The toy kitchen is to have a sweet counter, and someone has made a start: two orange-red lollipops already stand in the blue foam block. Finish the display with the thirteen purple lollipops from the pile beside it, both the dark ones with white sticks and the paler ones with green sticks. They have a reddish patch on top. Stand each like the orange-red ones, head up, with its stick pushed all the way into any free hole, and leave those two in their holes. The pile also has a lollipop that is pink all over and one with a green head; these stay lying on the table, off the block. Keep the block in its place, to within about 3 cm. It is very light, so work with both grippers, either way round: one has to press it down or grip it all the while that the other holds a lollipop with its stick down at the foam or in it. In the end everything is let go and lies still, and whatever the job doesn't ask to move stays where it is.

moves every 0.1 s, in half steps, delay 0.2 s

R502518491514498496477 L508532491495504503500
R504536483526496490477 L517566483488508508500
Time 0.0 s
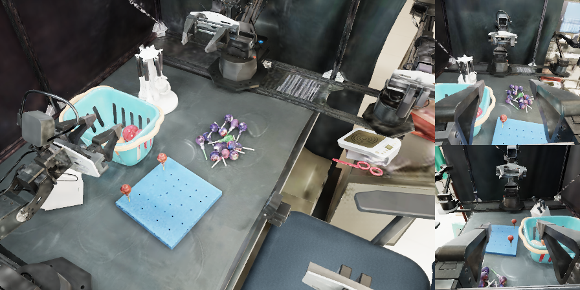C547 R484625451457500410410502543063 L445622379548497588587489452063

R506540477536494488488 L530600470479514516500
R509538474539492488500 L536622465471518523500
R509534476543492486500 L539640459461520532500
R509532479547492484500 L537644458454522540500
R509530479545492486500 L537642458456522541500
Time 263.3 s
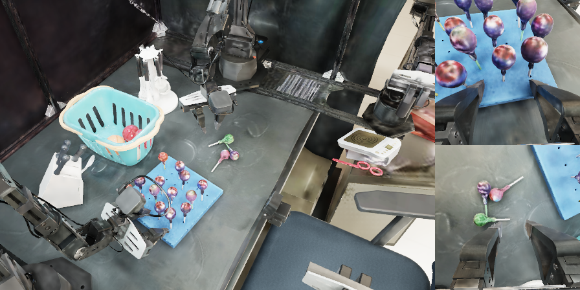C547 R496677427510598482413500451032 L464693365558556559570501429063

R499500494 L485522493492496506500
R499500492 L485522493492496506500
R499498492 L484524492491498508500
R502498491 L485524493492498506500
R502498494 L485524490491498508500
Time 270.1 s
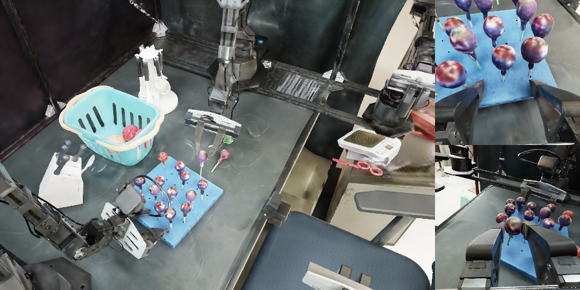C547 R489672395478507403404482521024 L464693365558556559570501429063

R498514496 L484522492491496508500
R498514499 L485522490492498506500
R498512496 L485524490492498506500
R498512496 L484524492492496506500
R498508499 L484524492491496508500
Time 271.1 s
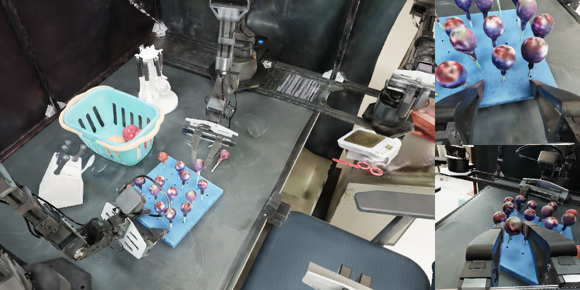C547 R488675393477506403404482521024 L464693365558557559570501429063

L484524492492498506500
L484524492492498506500
L484526492491498508500
L484524492491496508500
L484524492491496508500
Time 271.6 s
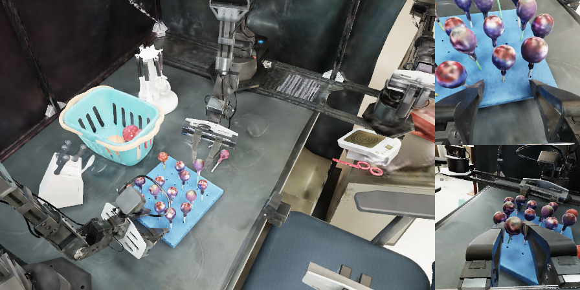C547 R488674393477506403404482521024 L464693365558556559570501429063

R500508503 L484522492491496508500
R500514503 L484524492491496508500
R500516503 L484524492491498508500
R502514501 L484524492491498508500
R502510501 L484524492491498508500
R502506501 L485522490491498508500
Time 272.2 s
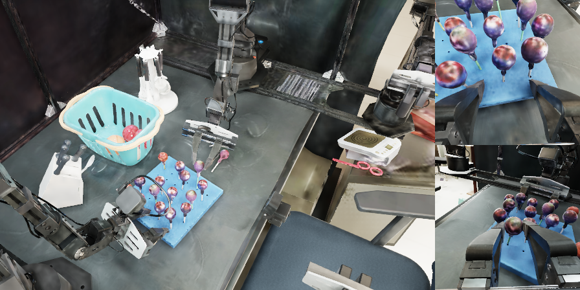C547 R488677393477506403404482521024 L464693365558556559570501429063

R503502503 L485520490491496508500
R502502507 L485518490492496506500
R502500504504500498490 L484522492492498506500
R500502503507502498490 L484524492492498506500
R498504493517502496490 L484524492492498506500
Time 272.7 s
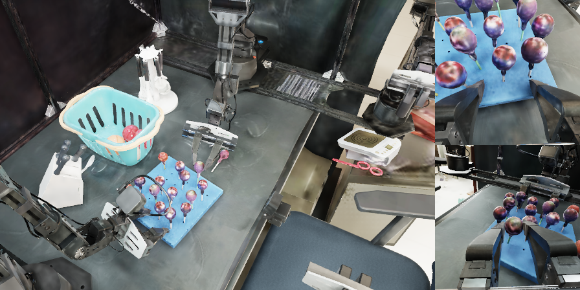C547 R488677394477505403404482521024 L464693365558557559571501429063

R497506485525500495490 L484524492492496506500
R495506478533500491490 L485524490492498506500
R495510475540502489490 L484524492492496506500
R495514478540502489490 L484524492491496508500
R495514481536502491490 L484522492491498508500
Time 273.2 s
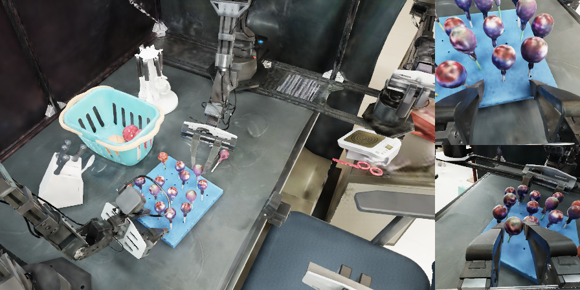C547 R487679390477525406403484519024 L464693365558556559570501429063

R499506489522500495490 L485520493491498508500
R501506496511500499490 L485522490491498508500
R500504500 L484522492492496506500
L484524492492496506500
R503504500 L484524492492496506500
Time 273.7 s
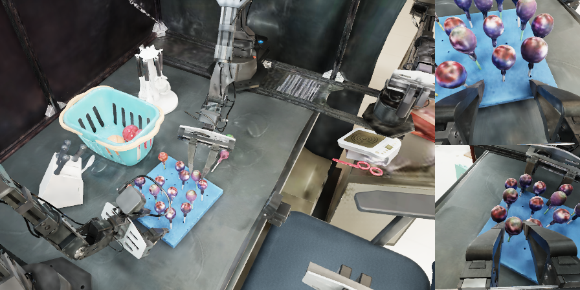C547 R486680388478539411403485518023 L464693365558557558570501429063

R502504501 L485522493492496506500
R502502501 L484522492491496508500
R502502501 L484524492491498508500
R502496501503498500514 L484524492491498508500
R502492501503498500509 L484522492492498506500
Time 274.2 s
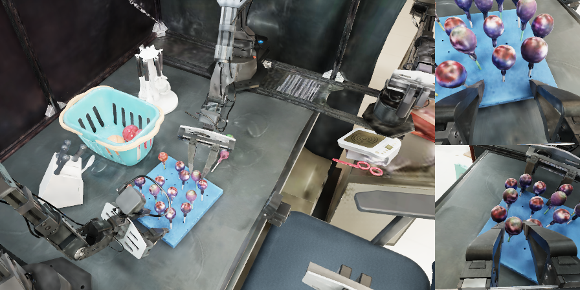C547 R486680388477539411403485518023 L464693365558556559571501429063

R506474521502498501506 L485524490492498506500
R512450539 L485524490491496508500
R515416564503502490500 L484524492491496508500
R521394579511502480500 L484524492491496508500
R518386572518506476500 L484524492491498508500
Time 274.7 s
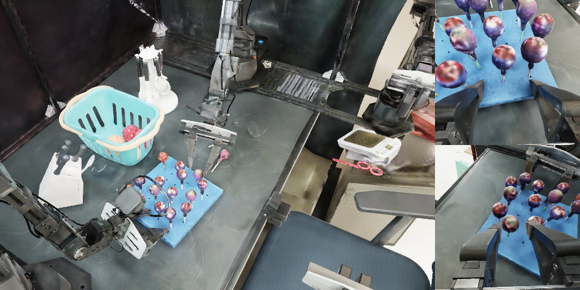C547 R488674394479543412402487517032 L464693365558556559571501429063

R512390564522510477500 L484524492491498508500
R510402547517510483500 L483524489491498508500
R507404532512508489500 L484524492491496508500
R501436514506504499500 L481494485487496503500
R500464503 L477468478484496497500
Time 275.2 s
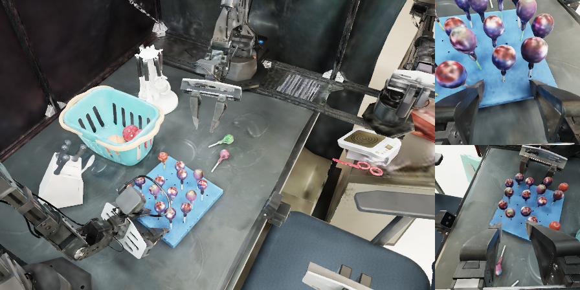C547 R490653407482557420403501523032 L464693365558556559570501429063

R503484497 L473440476484496497500
R502486494 L479420485491498498500
R505488494 L484408492500500503500
R505488494 L489398501509502508500
R505490494 L495404503512502507500
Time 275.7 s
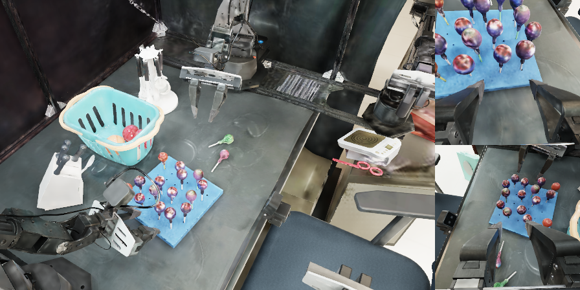C547 R490650408480559421403500524032 L459682359557562553571494430063

R503494497 L500414503512500505500
R501496498 L505442507510500503500
L506466508510502503500
L505480509507502501500
L507480511
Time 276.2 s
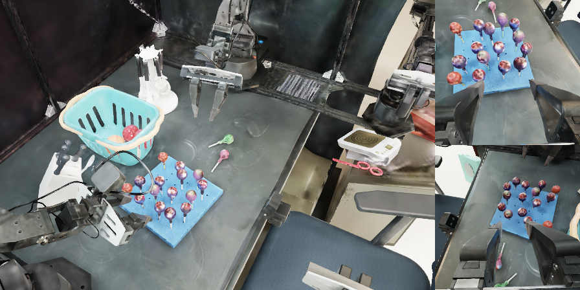C547 R490648408480558421403500524032 L457669358555562556572500430063

L508482509
L508484509
L504488508
L503494505
L502496504
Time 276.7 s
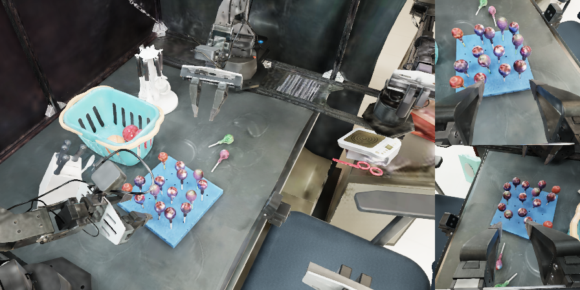C547 R490648408480558421403500524032 L458667359556560557571501429063

hold
hold
hold
hold
hold
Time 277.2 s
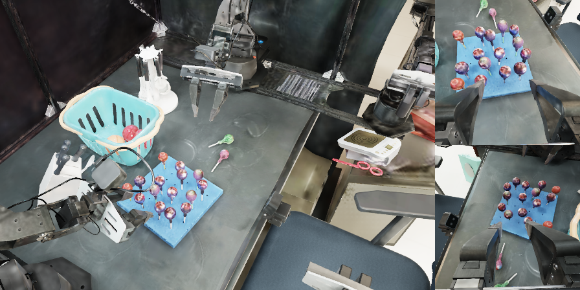C547 R490648408480558421403500524032 L458667359556560557571501430063

hold
hold
hold
hold
hold
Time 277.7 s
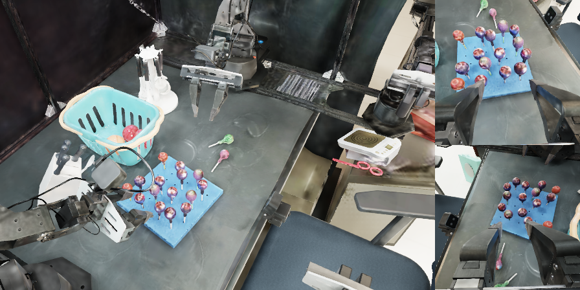C547 R490648408480558421403500524032 L458667359556560557571501430063

hold
hold
hold
hold
hold
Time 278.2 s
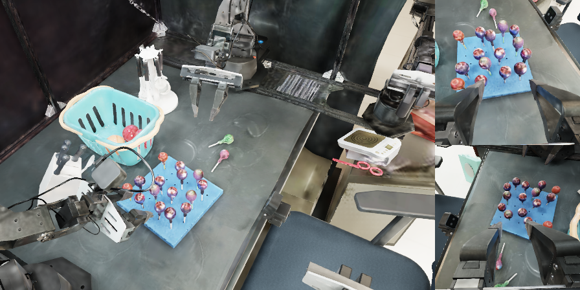C547 R490648408480558421403500524032 L458667359556560557571501430063

done
